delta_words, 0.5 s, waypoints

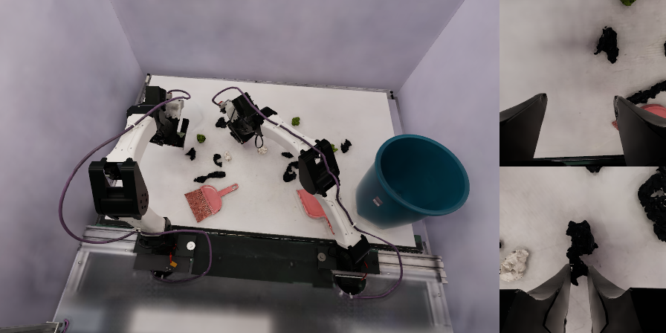R -29 901 593, -40 83 39, 68 -1 73, 15. L -271 825 516, 5 92 38, 98 2 -18, 72. Camera 947, 1 89 46, 100 -1 0

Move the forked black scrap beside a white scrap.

R left 1 down 18 near 5 tipnear 1 ccw 2 tipright 1 close 3 L left 1 down 5 away 1 tipnear 1 tipleft 1 open 1
